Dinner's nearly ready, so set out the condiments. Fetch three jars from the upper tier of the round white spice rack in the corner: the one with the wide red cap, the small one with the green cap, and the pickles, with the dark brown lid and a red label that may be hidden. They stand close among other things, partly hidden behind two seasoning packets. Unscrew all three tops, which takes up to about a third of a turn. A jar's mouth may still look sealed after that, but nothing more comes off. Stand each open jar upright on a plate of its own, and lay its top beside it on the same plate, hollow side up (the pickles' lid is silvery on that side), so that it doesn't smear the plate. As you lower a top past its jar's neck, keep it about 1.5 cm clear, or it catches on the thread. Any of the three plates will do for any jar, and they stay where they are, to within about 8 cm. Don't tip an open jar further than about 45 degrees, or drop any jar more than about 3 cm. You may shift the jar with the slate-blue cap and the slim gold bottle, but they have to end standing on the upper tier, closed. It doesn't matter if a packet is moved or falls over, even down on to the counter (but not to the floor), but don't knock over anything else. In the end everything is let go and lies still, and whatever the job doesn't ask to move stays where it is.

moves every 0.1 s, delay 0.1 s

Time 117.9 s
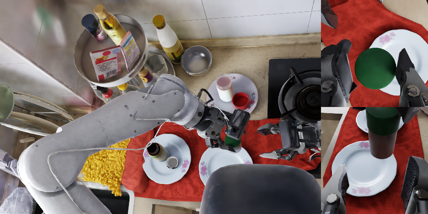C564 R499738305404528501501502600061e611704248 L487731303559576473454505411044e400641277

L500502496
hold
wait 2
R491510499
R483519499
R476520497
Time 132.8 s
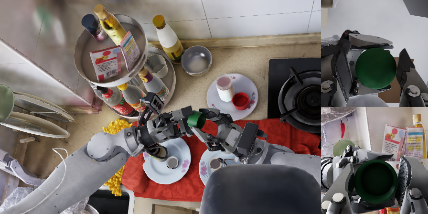C564 R463695313427448544543515589047e583729260 L463700318596495528490402517052e362667241

R501502502
R501502502
R501501502
R501501501
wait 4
R512502495
R523504489
R526513485499499495490
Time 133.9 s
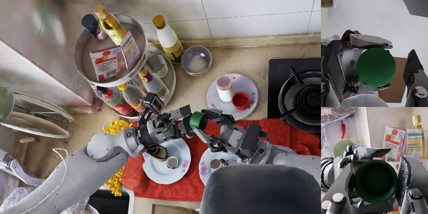C564 R467695312427448544544515589047e585728259 L463700318596495528490402517061e362666241

R525521484497497490490
R517515490498498492490
R509517494498498489490
R503526493496496484490
R504530493496496482490
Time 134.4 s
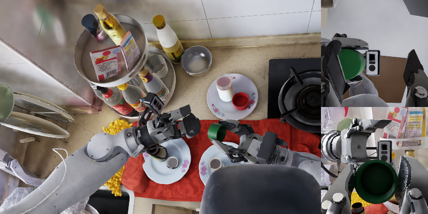C564 R475705307417464543542511590047e598723252 L463700318596495528490402517061e362666241

R504530493496496481490
R505529493496496481490
R505528493496495482490
R504529493496495482490
R504529493496496482490
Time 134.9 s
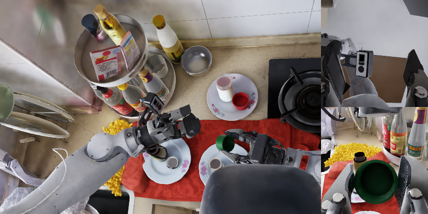C564 R477721304407498538538505592047e606715249 L463700318596495528490402517061e362666241

R504530492496496482490
R504531491496495482490
R504532491496495482490
R503532492496496482490
R502533491496495482490
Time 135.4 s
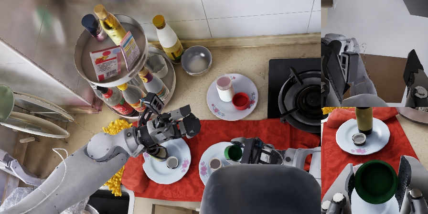C564 R479739300410533530532501595046e608709251 L463700318596495528490402517061e362666241

R502533491496495482490
R501520495498497489490
R501520495498497490490
R504531493497496485490
R501521494497497489490
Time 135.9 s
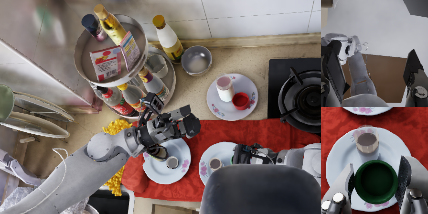C564 R481754297421558522526499597046e605707256 L463700318596495528490402517061e362666241

R499520495497497490490
R500529495497497487490
R499522495498497490490
R493518497499498495490
R490519500499499497490
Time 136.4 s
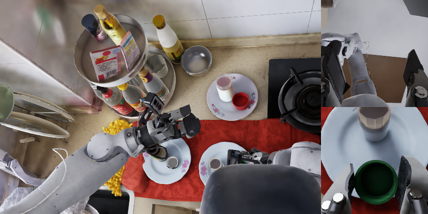C564 R481765295433572515522499598046e599708262 L463700318596495528490402517061e362666241

R491519498
R491514498
R492512499
R493510499
R494508499
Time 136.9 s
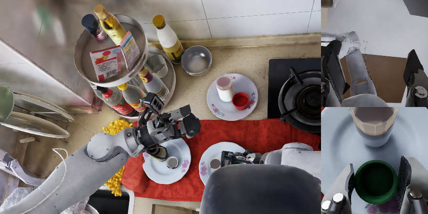C564 R478773295434574514521500598046e594711265 L463700318596495528490402517061e362666241

R494507499
R496504499
R497505498
R496506499
R496507499
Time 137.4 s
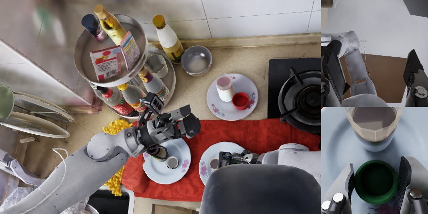C564 R476775296434574514521500598046e592712266 L463700318596495528490402517061e362666241

R497504499500500499514
R499502498500500499512
R499501498500499500510
hold
hold
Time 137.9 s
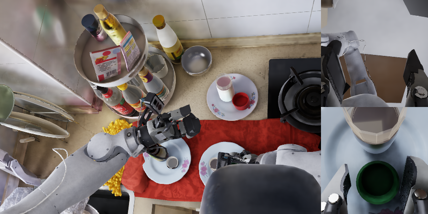C564 R475777296435574514521500598057e592713266 L463700318596495528490402517061e362666241

hold
R505491498
R510482497
R516471499
R520465499
R522462499
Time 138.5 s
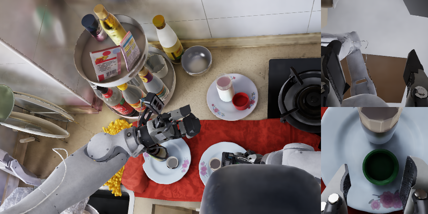C564 R480770294435575513520500598057e596709264 L463700318596495528490402517061e362666241

R522462499
R519468499
R516474500
R509485500
R503494501
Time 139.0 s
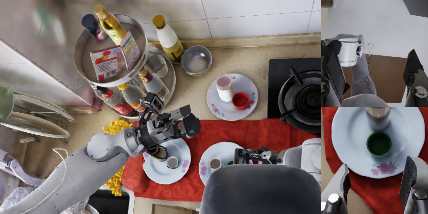C564 R489755293435575514520500598057e605701259 L463700318596495528490402517061e362666241

hold
hold
hold
hold
hold
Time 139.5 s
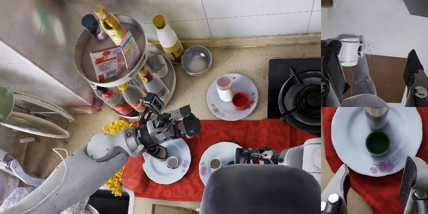C564 R489754293435574514521500598057e606701258 L463700318596495528490402517061e362666241

hold
hold
hold
hold
hold
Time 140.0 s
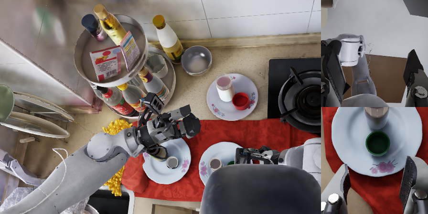C564 R489754293435574514520500598057e606701258 L463700318596495528490402517061e362666241

hold
hold
hold
hold
hold
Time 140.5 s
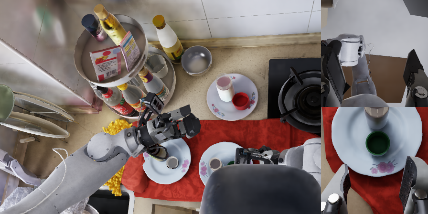C564 R489754293435574514520500598057e606701258 L463700318596495528490402517061e362666241

done
